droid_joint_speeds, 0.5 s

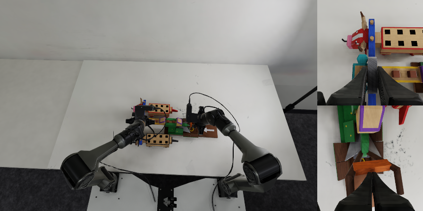R joints 24 87 -58 4 45 -67, 304 -145 121, 28 18 -94, 96 -5 28, 0. L joints -42 81 -47 42 38 -70, 310 148 142, 64 1 -77, 0 -100 -2, 14. Camera -81 34 996, 48 3 -88, 4 -100 -1

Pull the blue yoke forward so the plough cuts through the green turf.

[0.20, 0.10, -0.12, -0.10, 0.01, 0.26, 1.00, 0.23, -0.13, 0.13, -0.09, -0.13, 0.25, 1.00]
